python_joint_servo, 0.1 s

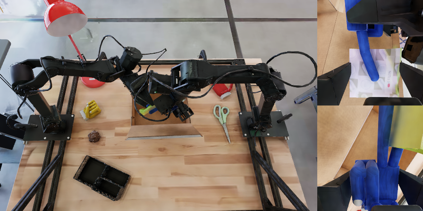R joints -2 112 109 -76 7 -36, 39 -48 189, 12 18 -98, 82 53 20, 60. L joints 25 103 64 4 72 -52, 20 23 213, -76 -63 -18, -18 -5 98, 71. Camera -253 8 834, 40 -2 -92, -2 -100 1
right.servo_j([-0.042, 1.954, 1.911, -1.329, 0.120, -0.632])
right.gripper.move(0.060)
left.servo_j([0.433, 1.789, 1.111, 0.074, 1.262, -0.907])
left.gripper.move(0.071)

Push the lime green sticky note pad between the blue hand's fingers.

right.gripper.move(0.020)
left.servo_j([0.433, 1.810, 1.145, 0.050, 1.260, -0.889])
left.gripper.move(0.030)
